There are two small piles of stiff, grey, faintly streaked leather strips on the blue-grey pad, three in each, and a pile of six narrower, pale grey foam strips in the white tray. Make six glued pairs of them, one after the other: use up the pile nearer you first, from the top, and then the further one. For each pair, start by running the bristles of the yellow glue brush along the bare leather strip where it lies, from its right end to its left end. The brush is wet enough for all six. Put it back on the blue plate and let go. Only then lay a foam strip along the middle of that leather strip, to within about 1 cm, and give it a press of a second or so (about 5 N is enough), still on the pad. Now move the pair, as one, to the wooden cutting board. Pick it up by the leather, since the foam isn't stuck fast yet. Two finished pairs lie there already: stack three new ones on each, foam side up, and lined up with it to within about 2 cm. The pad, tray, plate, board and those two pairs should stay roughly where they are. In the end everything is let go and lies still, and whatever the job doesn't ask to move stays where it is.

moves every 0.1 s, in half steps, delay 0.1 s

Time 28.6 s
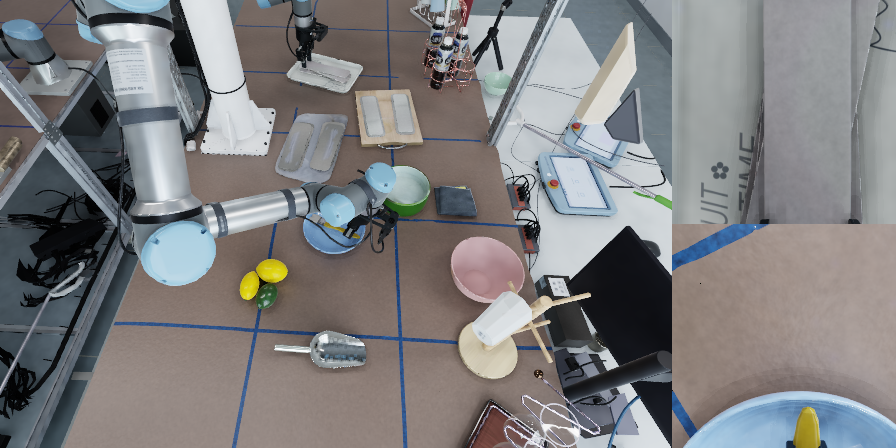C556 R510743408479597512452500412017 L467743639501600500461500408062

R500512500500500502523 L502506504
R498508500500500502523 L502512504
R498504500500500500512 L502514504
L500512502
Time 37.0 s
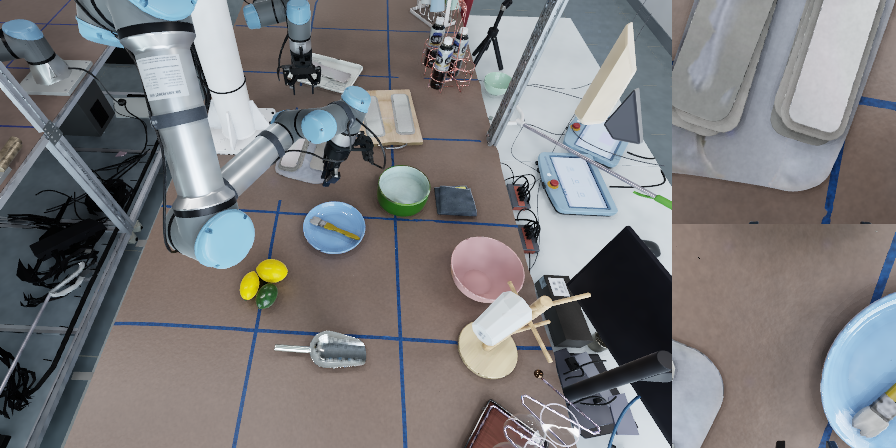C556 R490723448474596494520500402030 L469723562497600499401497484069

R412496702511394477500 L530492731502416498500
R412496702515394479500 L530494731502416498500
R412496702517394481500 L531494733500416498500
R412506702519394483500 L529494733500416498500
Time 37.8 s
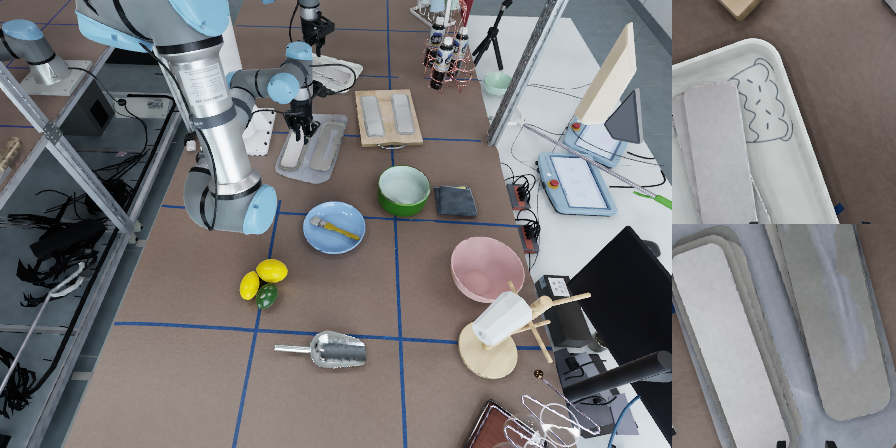C556 R470726495497600494588500453029 L476722617500600499435499424069

R449588613514442495500 L520496665500440500500
R467570574508462498500 L513498619500458500500
R481550545506476498500 L509498580500472500500
R490530525504488500500 L505498548500484500500
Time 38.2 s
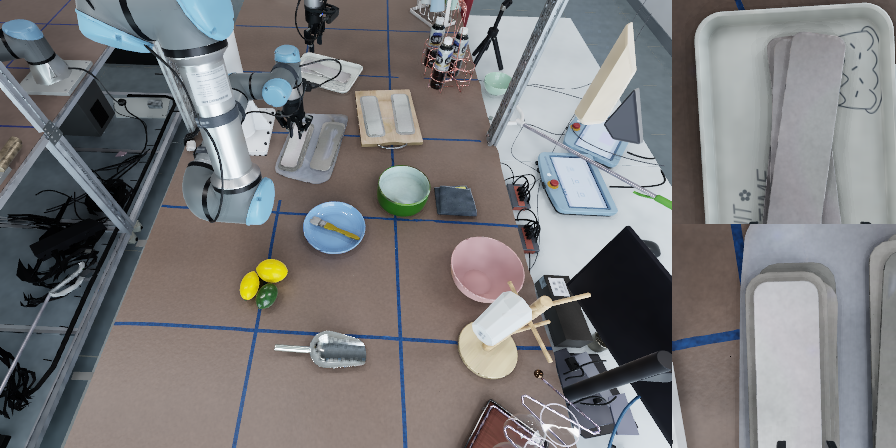C556 R463735510500600499597500478029 L479722637500600499456500410069

R495516512502494500500 L502498526502492500500
R498508506 L501500514
R498504502 L501500508
L500500506
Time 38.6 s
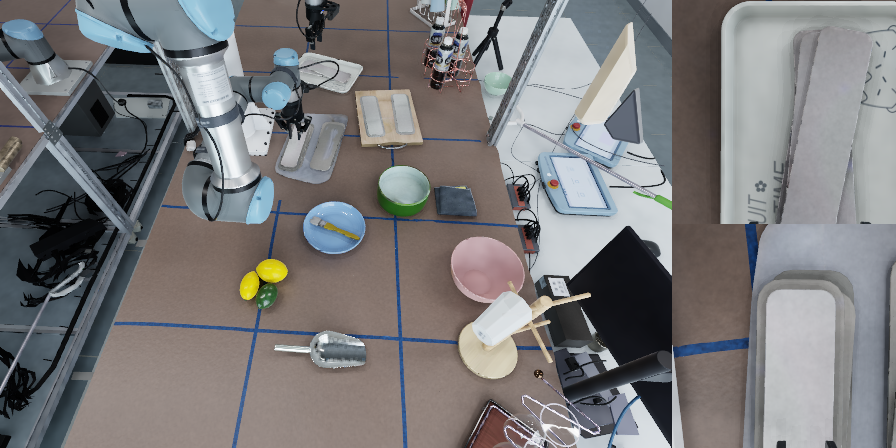C556 R462738512500600500598500481029 L479722640500600500461500408069

L500500504
L500498504
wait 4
R500508502
R498518502
R498532502
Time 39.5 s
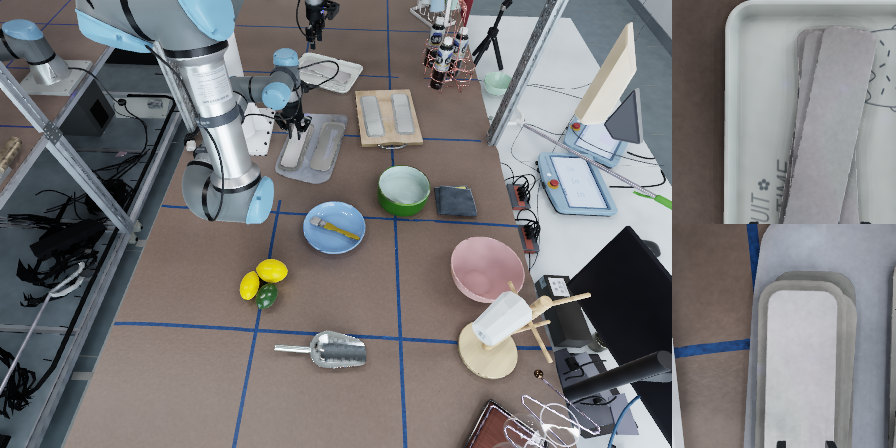C556 R462738513500600500598500482029 L479722641500600500461500408069

R498542502
R498540502
R498536500
R500528500
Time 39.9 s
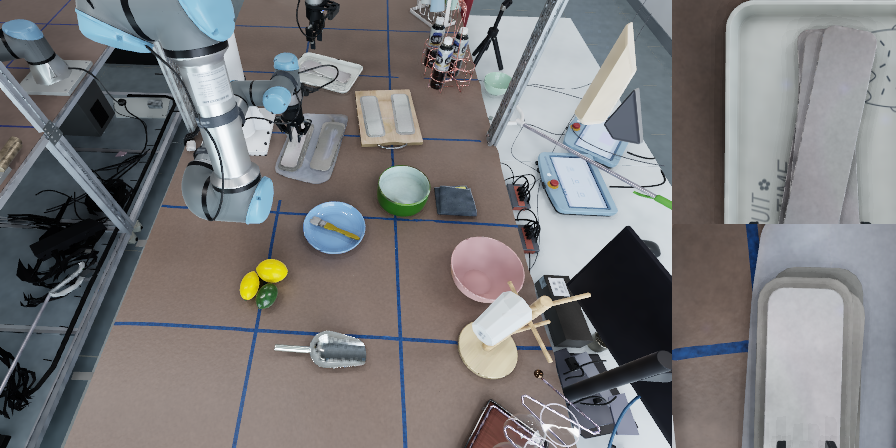C556 R462743513500600500598500482029 L479722641500600500461500408069

R500522498
R500516498
R500510498
R500506500
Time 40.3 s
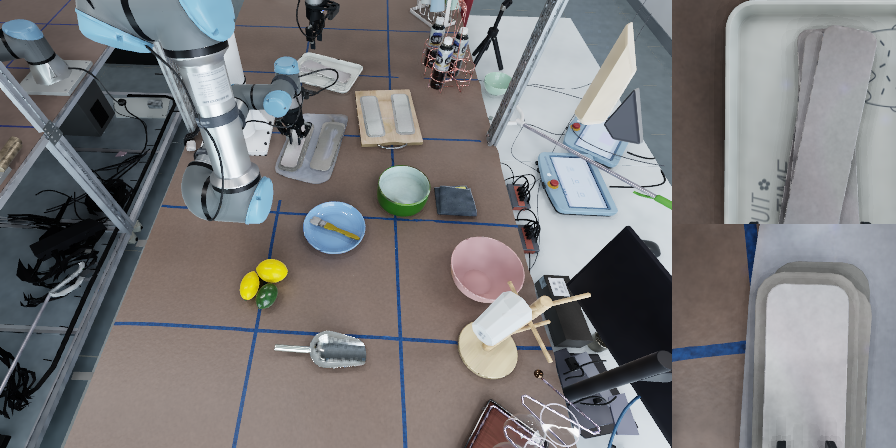C556 R462745513500600500598500482029 L479722641500600500461500408069

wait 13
R500502498
R500504498
R500504498
R500504498
R500504498
hold
hold
hold
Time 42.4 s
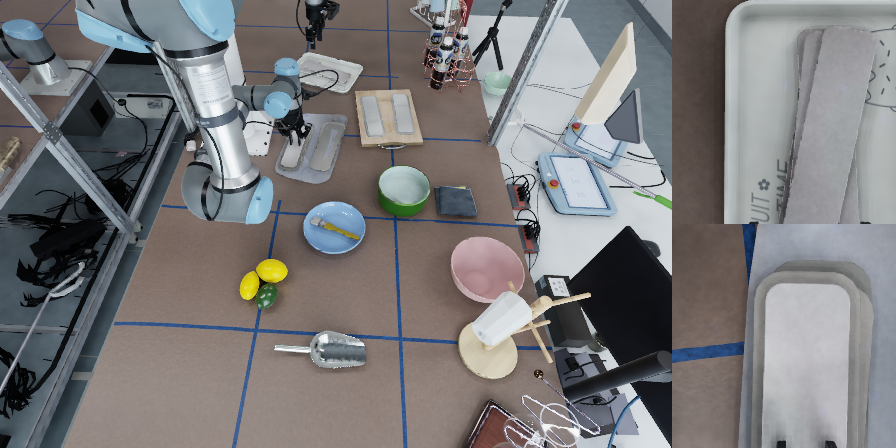C556 R462746513500600500598500482029 L479722641500600500461500408069

hold
hold
hold
hold
hold
hold
hold
hold
hold
R500502500
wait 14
R500498500
R500496500
R500494500500500500540
R500492500500500500540
R500494502500500500540
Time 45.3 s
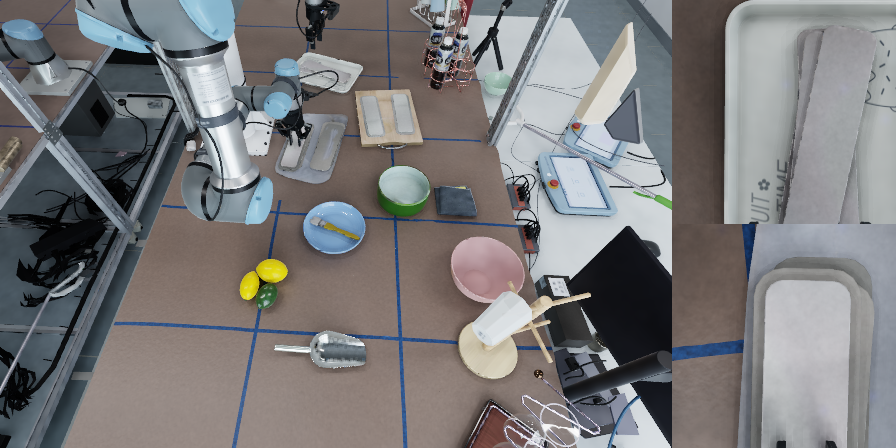C556 R462747513500600500598500482030 L479722641500600500461500408069

R500494502500500500540
R500500502500500500536
R500504502500500500520
R500510504500500500511
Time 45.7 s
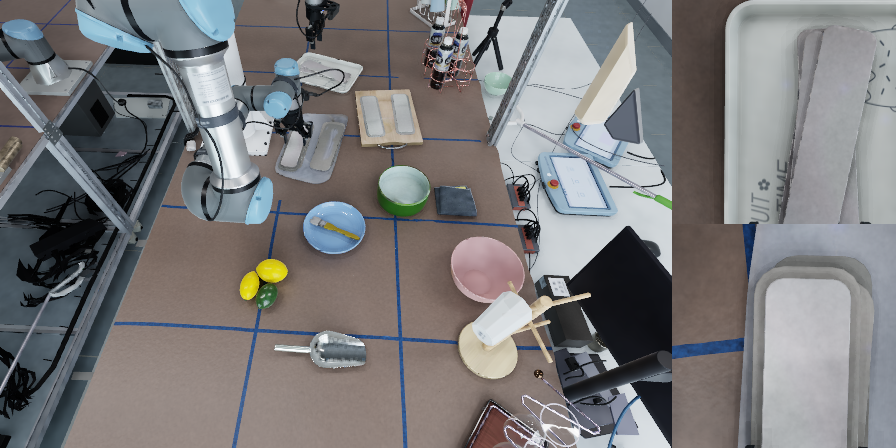C556 R462746512500600500598500482070 L479722641500600500461500408069

R500518504500500500511
R500520504
R500520504
R500514504
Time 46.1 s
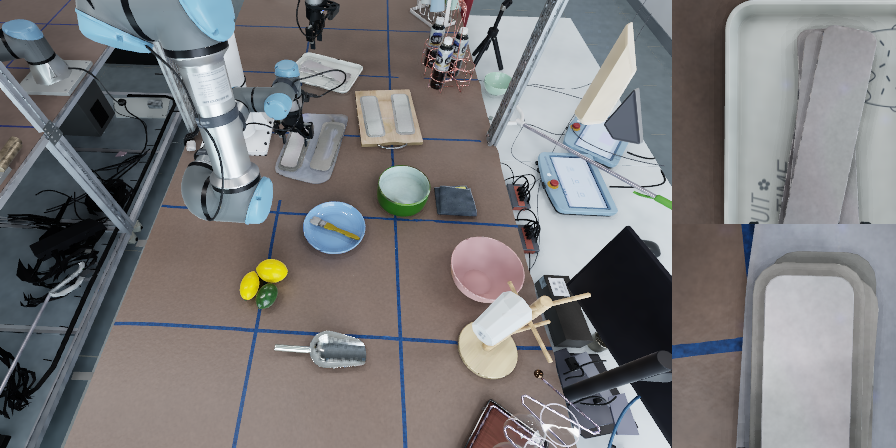C556 R462749512500600499598500482081 L479722641500600500461500408069

R500510504
R500506504
R500504504
R500502504
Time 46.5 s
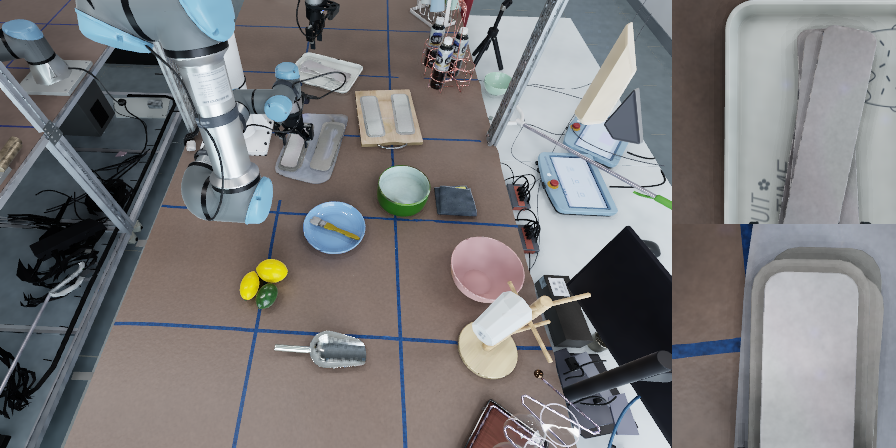C556 R462750512500600499598500482081 L479722641500600500461500408069

R500502504
hold
hold
hold
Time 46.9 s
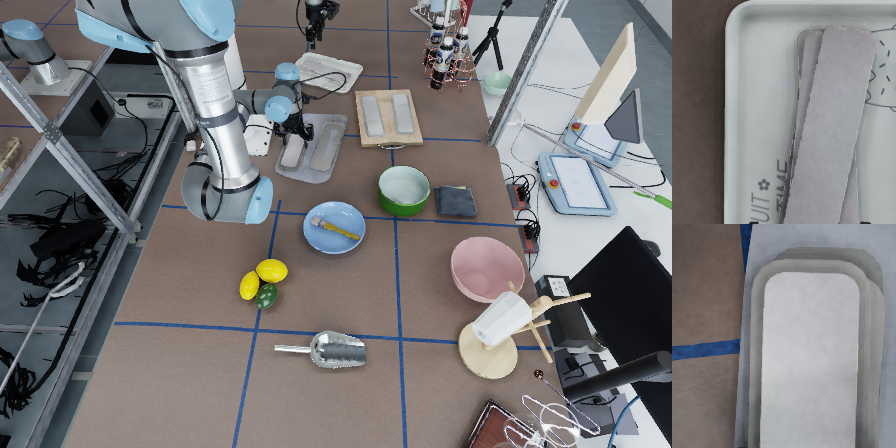C556 R462750513500600500598500482081 L479722641500600500461500408069

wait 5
R502498500500500500492
R502500500500500500492
R502500500500500500492
hold
hold
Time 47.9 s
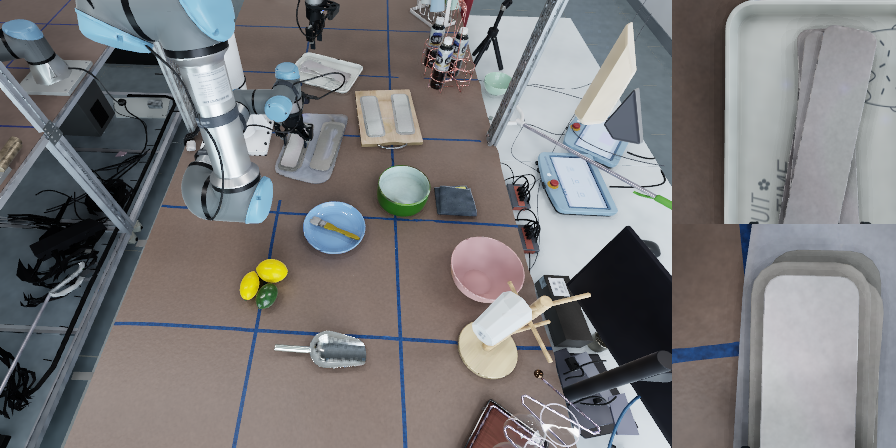C556 R462750513500600500598500482075 L479722641500600500461500408069

hold
R500492498
R500482498
R502458500
R502436500
R516420505500498500500
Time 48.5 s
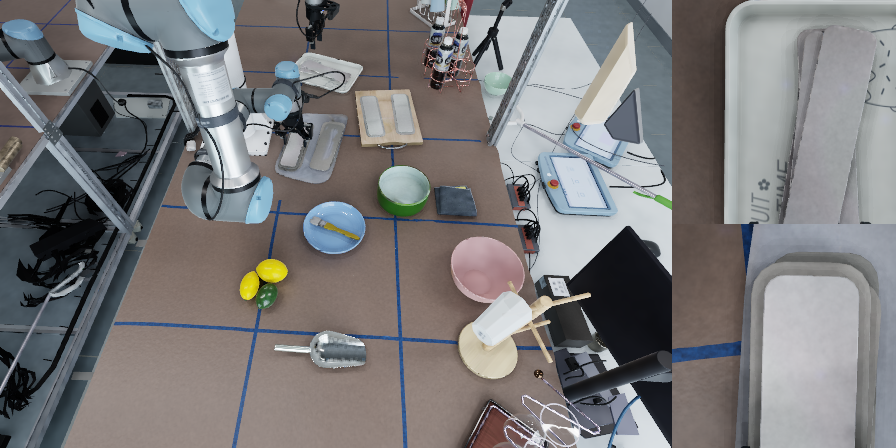C556 R462748513500600500598500481075 L479722641500600500461500408069

R529408512502496500500
R560418526502492500500
R587430539502488498500
R622452553500484498500
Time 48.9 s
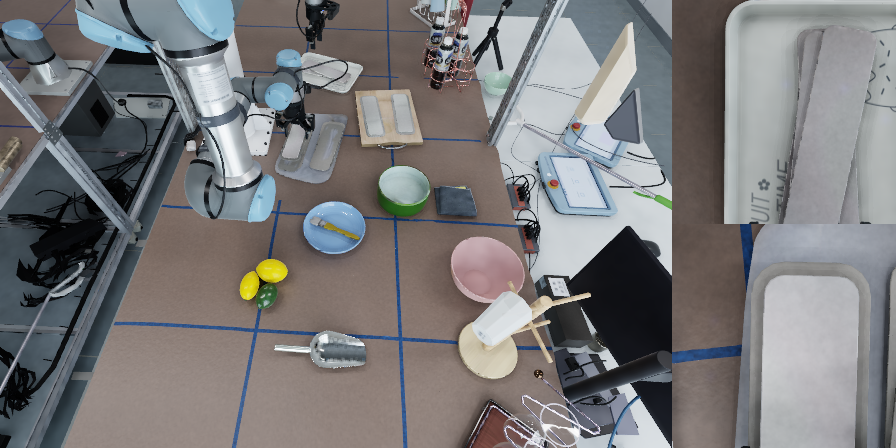C556 R465739514500600500599500483075 L479722641500600500461500408069

R648470565500480498500
R669484572500478500500
R681492577500478500500
R687494578500476500500
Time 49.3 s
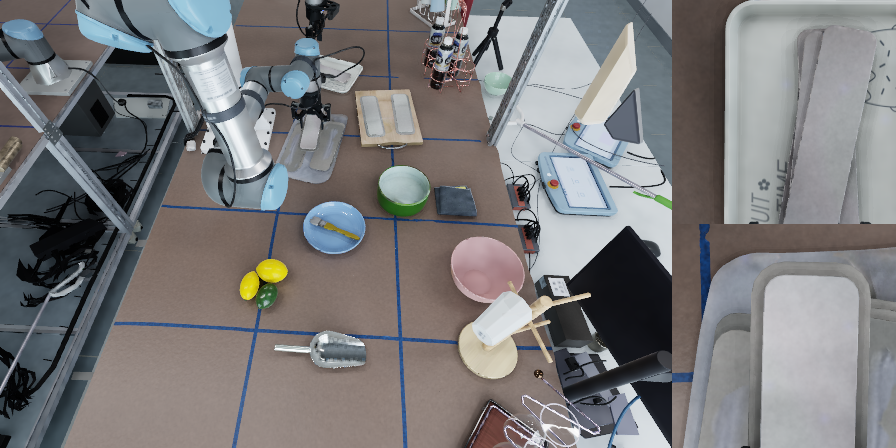C556 R484735523500600500600500492075 L479722641500600500461500408069

R691496580500476500500
R689496580500476500500
R687496578500478500500
R667496570500480500500
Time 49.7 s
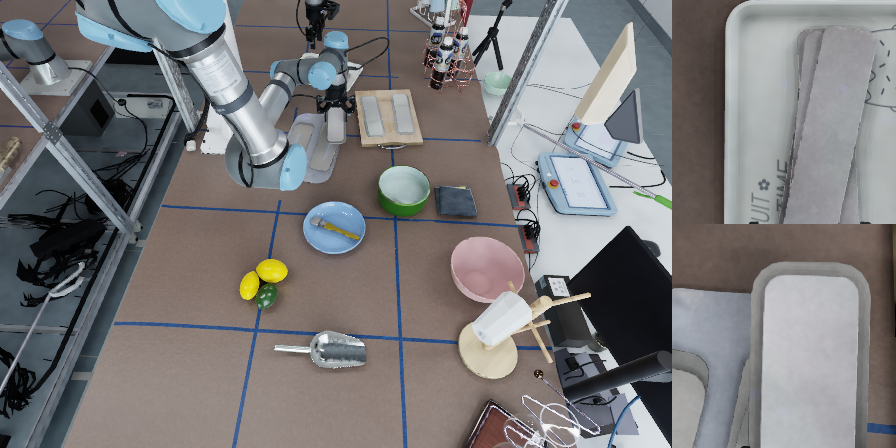C556 R506735532500600500600500502075 L479722641500600500461500408069

R648496561500482500500
R611496547500486500500
R582496533500490500500
R551496521500494500500
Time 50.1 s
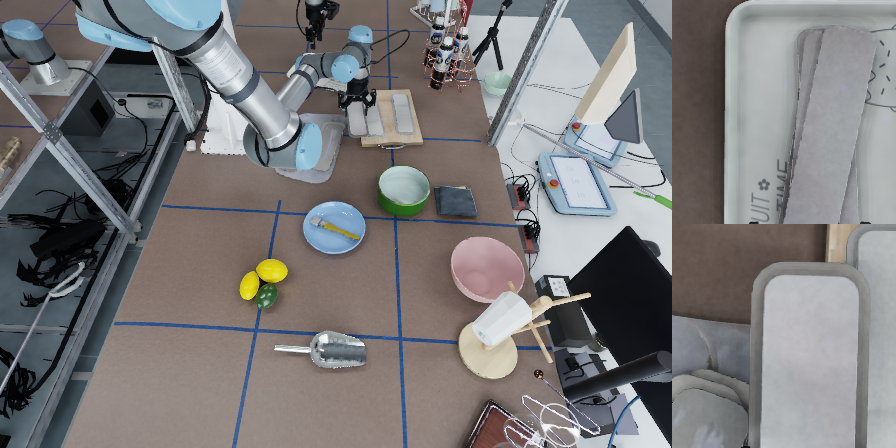C556 R521734539500600500600500508075 L479722641500600500461500408069

R531498512
R516498507
R508498503
R506498502
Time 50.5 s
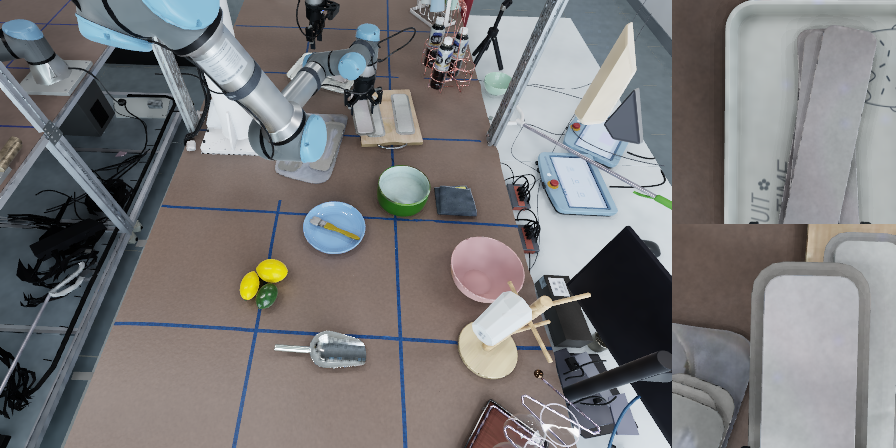C556 R526734541500600500600500510075 L479722641500600500461500408069

R504498502
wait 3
R508498505
R513498511
R528506530
R543514547500502500500
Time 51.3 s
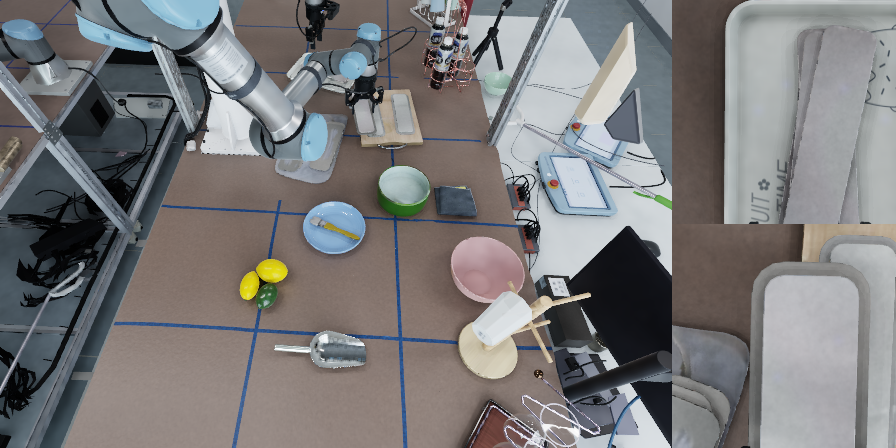C556 R527734542500600500600500510075 L479722641500600500461500408069

R554532561
R563550570
R554558561500504500500
R545562551
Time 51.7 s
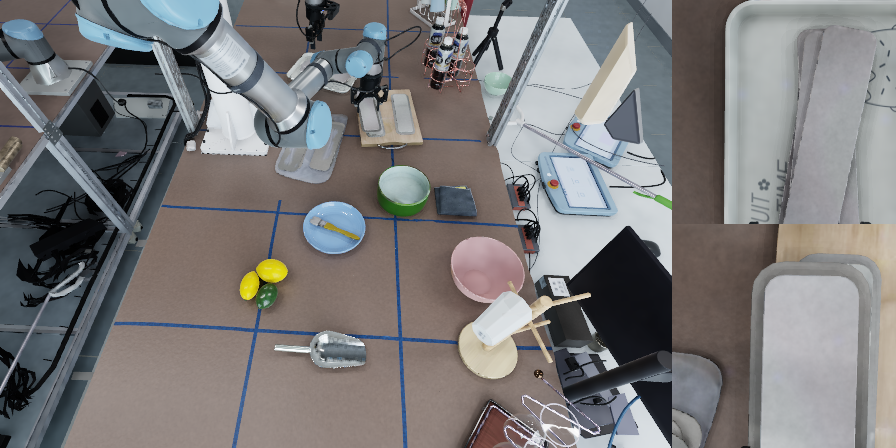C556 R533738548500600500600500509075 L479722641500600500461500408069

R530550534
R517540521
R509528511
R502522506
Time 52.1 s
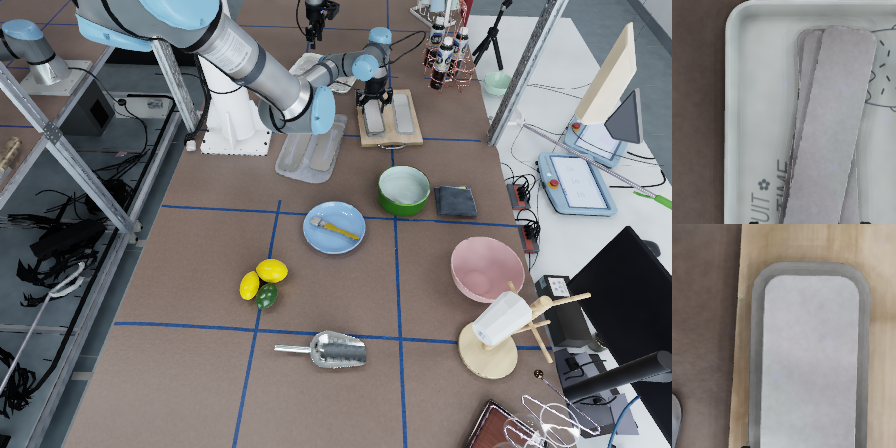C556 R538744553500600500600500508075 L479722641500600500461500408069

R498516504500500500508
R496512502500500500508
R494508502500500500508
R494506502500500500508
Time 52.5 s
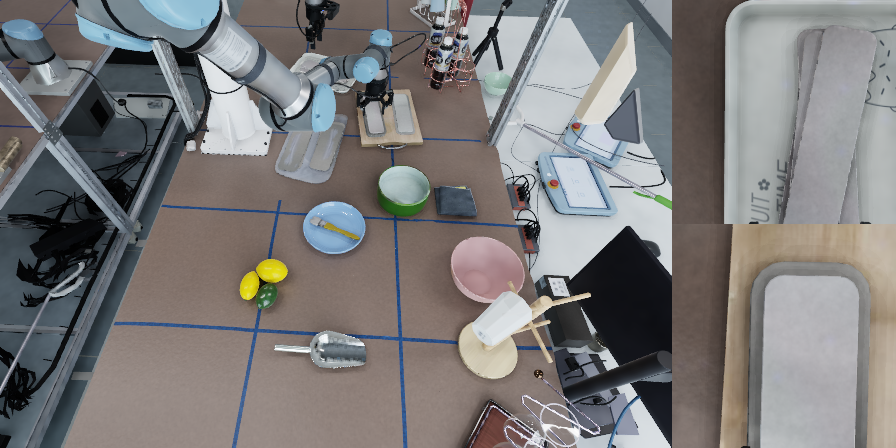C556 R538746553500600500600500508078 L479722641500600500461500408069

R494504502
R494504502
R494504502
R494504502
R494504502
R496502502
